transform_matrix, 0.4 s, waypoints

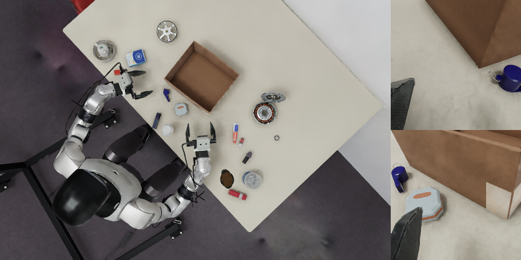R 360 -121 85, 73 65 -21, 65 -76 -6, 82. L 373 155 62, 78 -54 -32, -53 -84 14, 82. Camera 295 -150 1186, 4 3 -100, 60 -80 0
right matrix: 0.197 0.650 0.734 0.360 0.091 -0.757 0.647 -0.121 0.976 -0.061 -0.209 0.085; gripper: 0.082
left matrix: 0.343 -0.530 0.775 0.373 -0.063 -0.836 -0.545 0.155 0.937 0.138 -0.320 0.062; gripper: 0.082

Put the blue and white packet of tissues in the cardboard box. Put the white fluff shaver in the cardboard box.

right matrix: 0.153 0.669 0.727 0.291 0.068 -0.741 0.668 -0.078 0.986 -0.052 -0.159 0.135
left matrix: 0.474 -0.449 0.758 0.401 -0.209 -0.893 -0.398 0.239 0.856 0.031 -0.517 0.055
